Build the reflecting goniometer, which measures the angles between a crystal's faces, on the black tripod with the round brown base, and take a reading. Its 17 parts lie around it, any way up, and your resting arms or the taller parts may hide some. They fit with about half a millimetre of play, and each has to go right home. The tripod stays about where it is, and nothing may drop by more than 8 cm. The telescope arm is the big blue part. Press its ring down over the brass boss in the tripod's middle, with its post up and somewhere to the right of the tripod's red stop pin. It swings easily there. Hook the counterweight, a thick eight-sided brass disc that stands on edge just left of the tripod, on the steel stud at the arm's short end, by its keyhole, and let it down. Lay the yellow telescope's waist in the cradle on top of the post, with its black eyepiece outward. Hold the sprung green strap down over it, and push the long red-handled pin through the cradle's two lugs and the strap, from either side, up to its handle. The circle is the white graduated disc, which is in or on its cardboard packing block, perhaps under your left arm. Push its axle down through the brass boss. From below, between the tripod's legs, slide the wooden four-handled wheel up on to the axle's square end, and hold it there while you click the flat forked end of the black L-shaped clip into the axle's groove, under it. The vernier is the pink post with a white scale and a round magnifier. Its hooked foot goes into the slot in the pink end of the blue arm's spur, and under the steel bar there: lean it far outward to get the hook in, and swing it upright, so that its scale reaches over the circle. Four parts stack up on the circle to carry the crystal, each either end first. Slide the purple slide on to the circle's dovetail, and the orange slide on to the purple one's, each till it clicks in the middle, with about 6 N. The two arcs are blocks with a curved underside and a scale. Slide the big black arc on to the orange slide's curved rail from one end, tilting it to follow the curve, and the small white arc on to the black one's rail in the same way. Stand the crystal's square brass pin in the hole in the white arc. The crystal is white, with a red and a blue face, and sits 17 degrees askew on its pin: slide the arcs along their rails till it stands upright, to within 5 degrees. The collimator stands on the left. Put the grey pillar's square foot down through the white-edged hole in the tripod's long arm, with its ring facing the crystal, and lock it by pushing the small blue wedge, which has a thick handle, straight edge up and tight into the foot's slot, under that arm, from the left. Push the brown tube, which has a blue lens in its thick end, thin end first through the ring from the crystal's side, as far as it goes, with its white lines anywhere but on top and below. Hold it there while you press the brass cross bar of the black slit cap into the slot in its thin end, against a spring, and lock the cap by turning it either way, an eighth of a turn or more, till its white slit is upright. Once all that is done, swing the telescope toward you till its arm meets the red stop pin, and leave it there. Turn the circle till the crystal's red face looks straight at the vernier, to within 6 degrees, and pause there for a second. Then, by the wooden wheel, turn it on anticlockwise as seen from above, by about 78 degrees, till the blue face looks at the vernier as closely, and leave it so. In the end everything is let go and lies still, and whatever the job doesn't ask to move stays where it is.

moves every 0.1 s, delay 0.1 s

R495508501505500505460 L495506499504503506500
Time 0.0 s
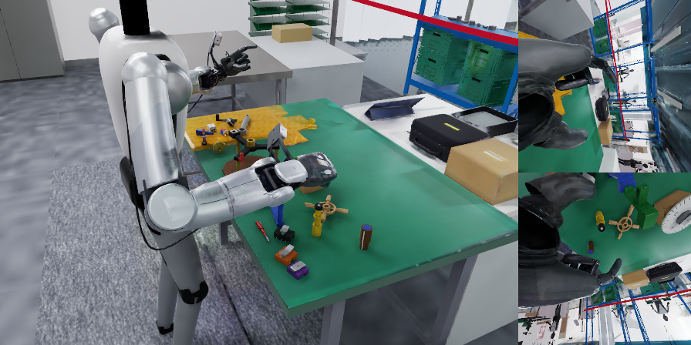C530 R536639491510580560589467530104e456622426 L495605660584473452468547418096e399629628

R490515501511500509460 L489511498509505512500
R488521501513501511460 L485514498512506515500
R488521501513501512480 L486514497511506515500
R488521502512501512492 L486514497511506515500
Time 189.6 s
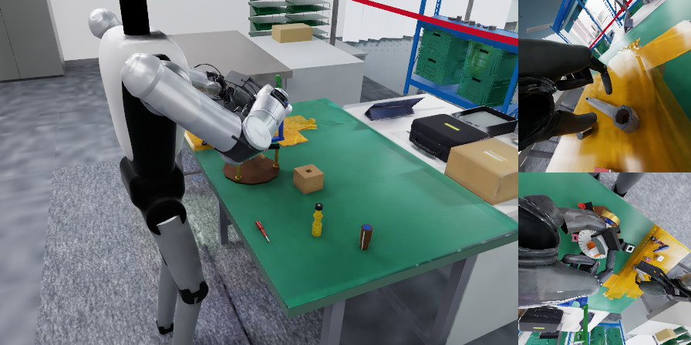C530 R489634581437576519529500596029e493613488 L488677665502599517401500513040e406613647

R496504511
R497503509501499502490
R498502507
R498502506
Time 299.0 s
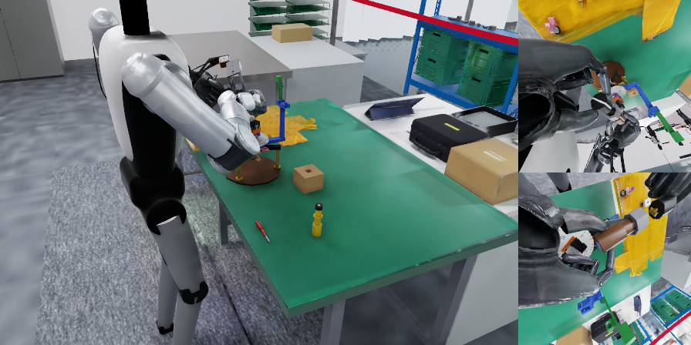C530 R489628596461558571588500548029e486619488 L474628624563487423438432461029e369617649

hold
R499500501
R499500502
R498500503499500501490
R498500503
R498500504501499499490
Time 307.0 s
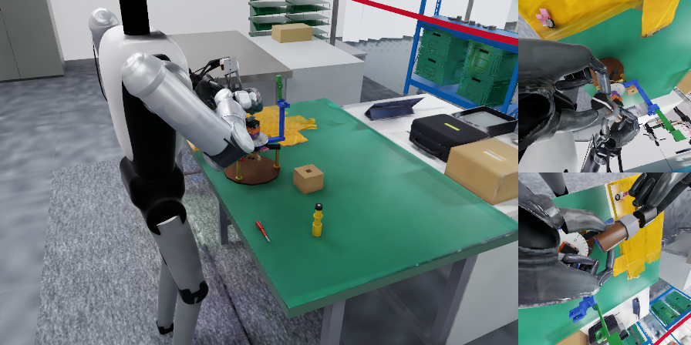C530 R486629602460557572588502548028e483620493 L475629621563484424437432462029e370619647

L501500497
L501499498
L501499498
hold
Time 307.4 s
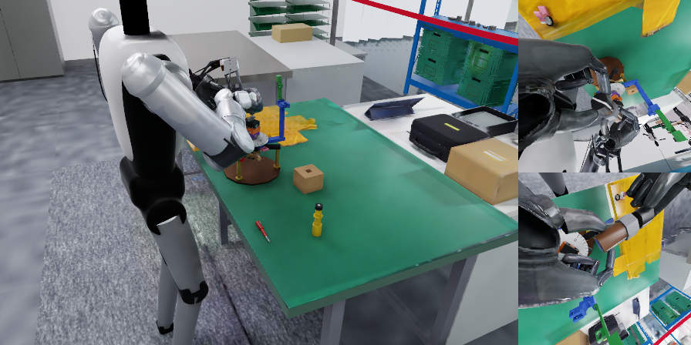C530 R486629602460557572588502548028e483620493 L476629620564484424438432462029e370619647

L501500499
L501500499502499497490
L501500498503499494490
L500501498500500499490
L500501498497501504490
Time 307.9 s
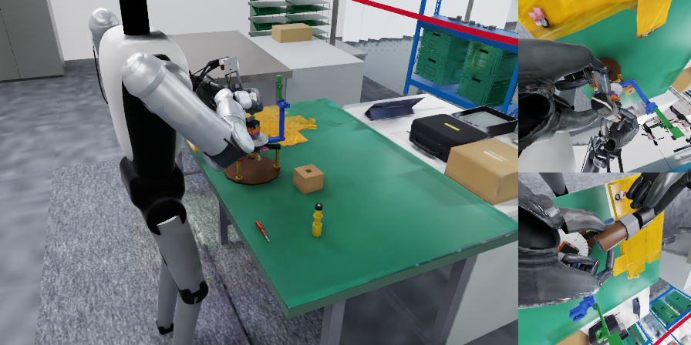C530 R486629601460557572588502548028e483620493 L476629620564483425435436460029e370620646

L500500498496501507490
L500500497496501507490
L501500499500500501490
L500500499503500496490
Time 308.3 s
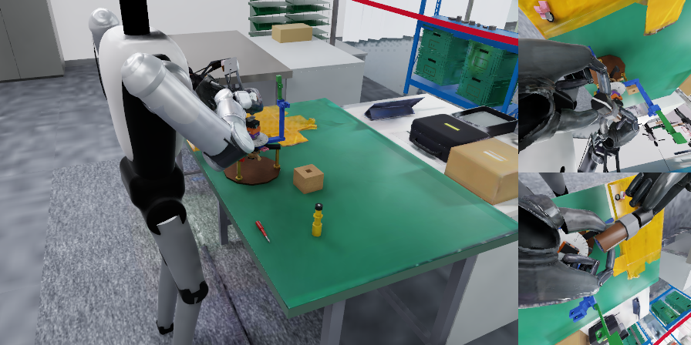C530 R486629601460557572588502548028e483620493 L476629619564484425440430463029e371620646

L500500499502500497490
L501500498
L501500498
L501500498
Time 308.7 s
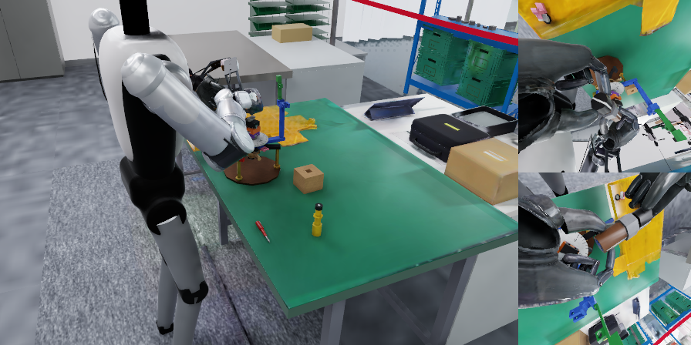C530 R486629601460557572588502548028e483620493 L477629619564484425437432461029e371620646

L501500498
L501500498
hold
hold
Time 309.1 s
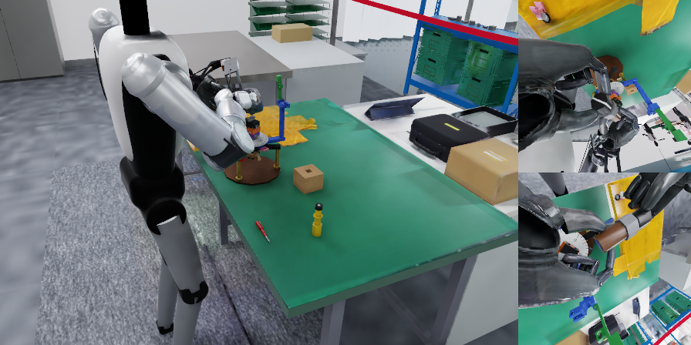C530 R486629601460557572588502548028e483620493 L477629618564484425437432461029e371620646

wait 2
L500500499504500494490
L500500498507500488490
L500501498507500487490
L500501498507500487490
L500501498508500487490
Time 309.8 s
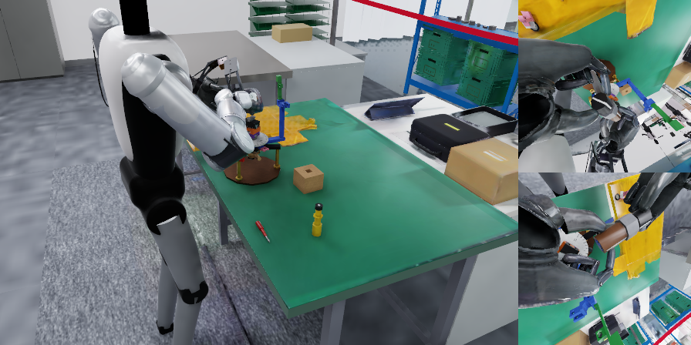C530 R486629601460557572588502548028e483620493 L477629618561482423428447455029e371621645

L500501498508500487490
L499501499508500487490
L499501499508500487490
L500501499508500487490
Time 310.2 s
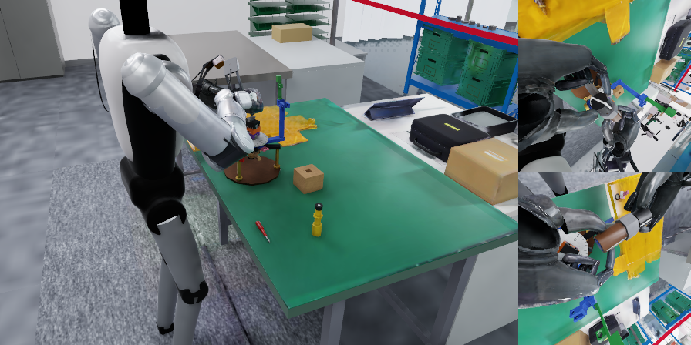C530 R486629601460557572588502548028e483620493 L477629618557479421419471449029e371623642

L500501498508499487490
L500501498508499487490
L500501499507500487490
L500501499508501487490
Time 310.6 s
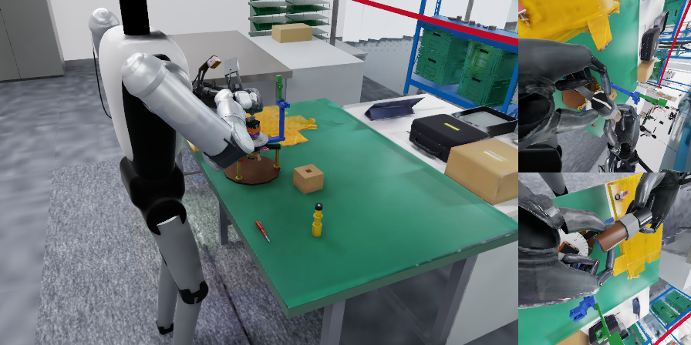C530 R486629601460557572588502548028e483620493 L477629618555478419416491446029e372624641

L500501499508500487490
L501501499504500493490
hold
hold
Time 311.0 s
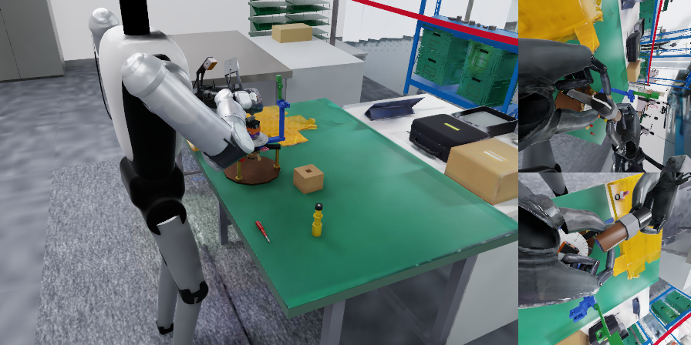C530 R486629601460557572588502548028e483620493 L477629618552477417416507446029e374625640

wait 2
R499500500500500500518 L500501499500500500520
R499500500500500500518 L500501499500500500520
R499500500500500500516 L500501499500500500516
R503499500500501500505
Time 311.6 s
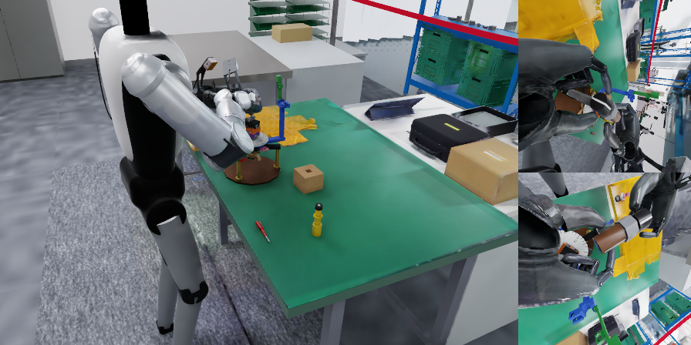C530 R485629602459557571587502549036e482620493 L477629618551477417416507446039e374625640

R503499500
R503499500
R503499500
R504499500
R504499500
R503499500
R503499500
R503499500
R503499500
R503499500
R503499500
hold
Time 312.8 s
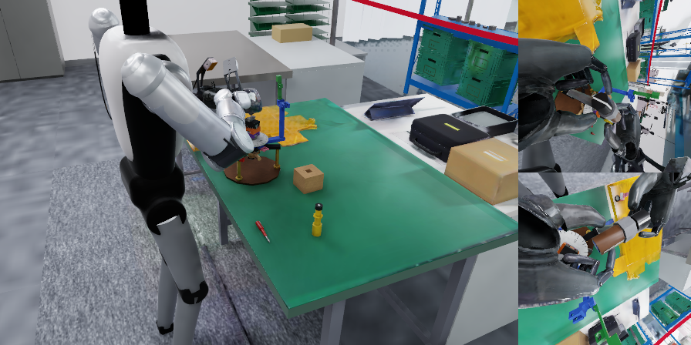C530 R485629602459557571588502548037e482620493 L477629618551477417416507446040e374625639

hold
hold
hold
R505494491500500500525 L494502509500500500509
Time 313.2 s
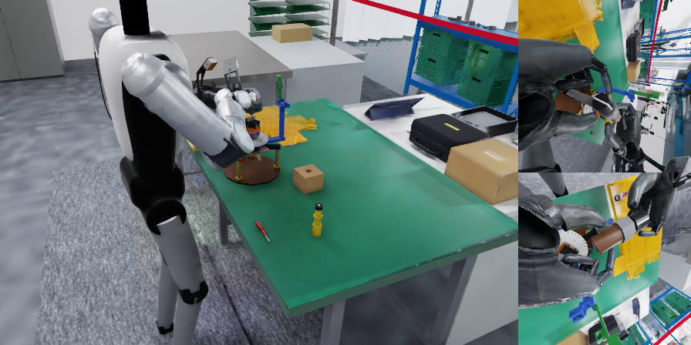C530 R486628602459557572588502548037e483620492 L477629618551477417416507446040e374625640

R509488484500500500525 L488505519500500500509
R517490476502498501514 L484510528504500503506
R521495471503496502500 L484514530507500505500
R519500475502497501500 L487511524506500504500
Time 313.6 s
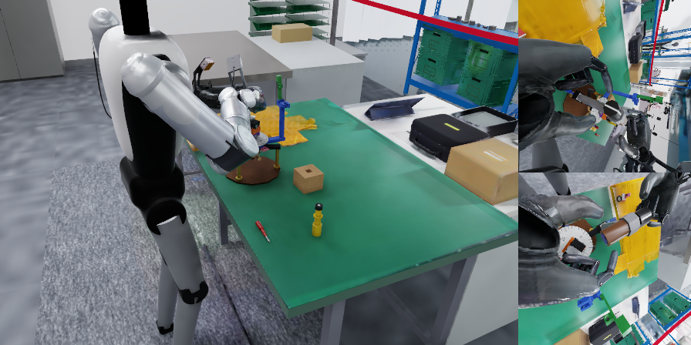C530 R490625595457555572586502550059e486620487 L472632625552481417416507446047e371622643

R517511480504494502500 L491510517508500505500
R517521481506490504500 L494512514511500507500
R520526481505492505500 L495511513511500507500
R519525482505492505500 L495510512511501506500
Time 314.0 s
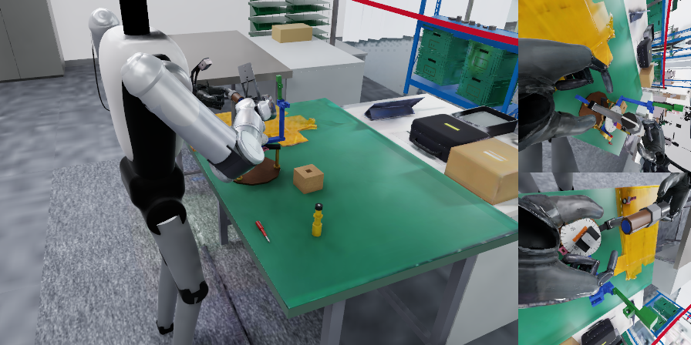C530 R497629587447548570580502560059e489620478 L469637633553496415415507447047e368618648

R519526481506490505500 L495511511512501507500
R519524482505492504500 L496511511511500507500
R519523483505492504500 L496510510510500507500
R519524482506490505500 L496511511511500507500
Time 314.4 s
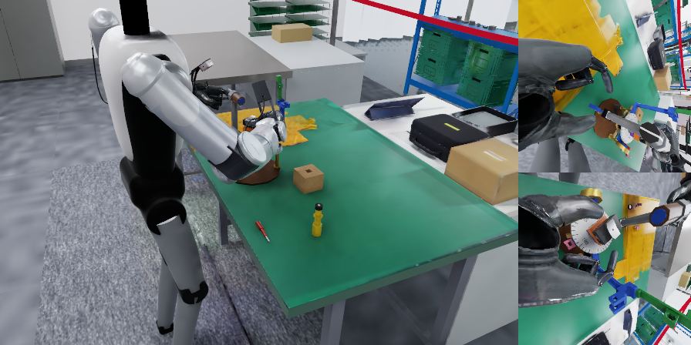C530 R504640579433536565570500571059e490618477 L467643638552517416414506449047e367614652

R518522484505492504500 L496509511511501506500
R510511493502496502500 L495512512512501507500
R502503500 L494515515515500509500e497493505
R498499501 L494516516516500510500
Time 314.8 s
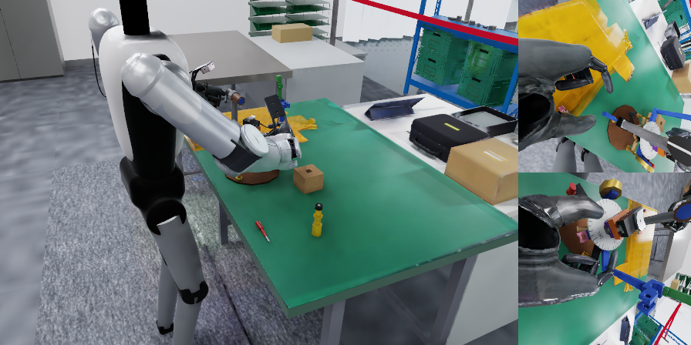C530 R509645575428531562565500576059e492617481 L465648642549535420413507450047e366611654

L494515516516500510500
L494516516516501510500
L494516516516501510500
L494516517516500510500
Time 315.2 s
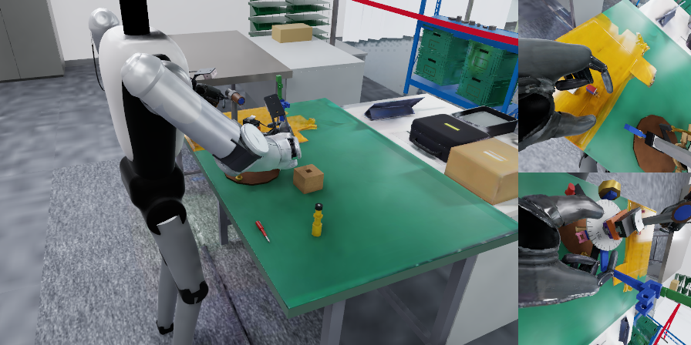C530 R508645575427531561564500576059e492616481 L462655649541559431412505452047e365608656

L494516517516500510500
L494515516516501510500
L495515516516501510500
L495516516516500509500
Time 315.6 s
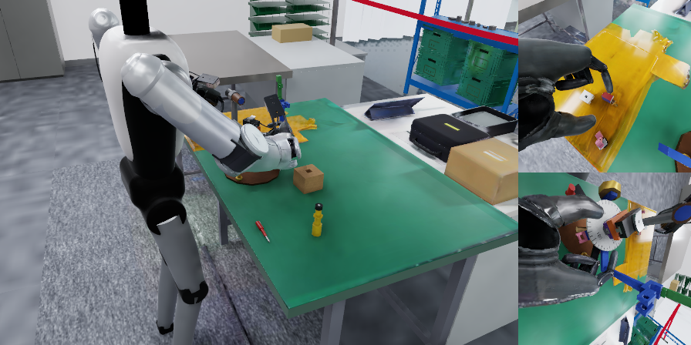C530 R508645575427531561564500577059e492617481 L459662655530579447411503454047e367606658

L494516516516500509500
L496509509509500506500
Re496503502 L498508507508500505500
Re496504502 L497511509510500506500
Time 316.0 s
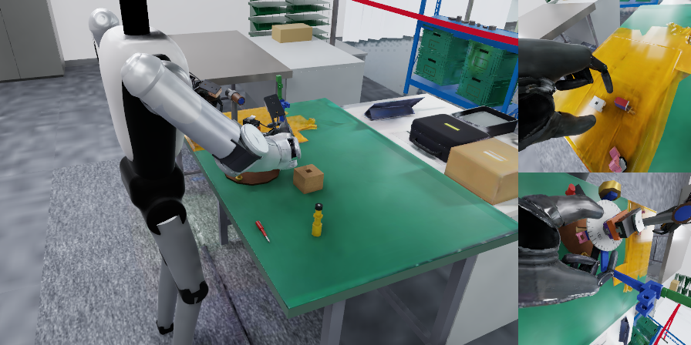C530 R509645574427532561564500577059e491617481 L457668662520592465411502454047e368606659

L497510508509500506500
L499505504505500504500
L499504503504501503500
L499506504505501503500
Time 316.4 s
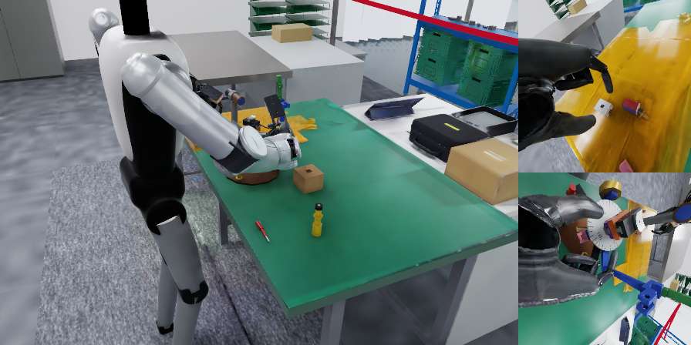C530 R508645575427531561564500576059e491618481 L456671664514596475411501455047e370606659

L499506504505500503500
L499504503504500503500
L499503503503500502500
L500504502503500502500
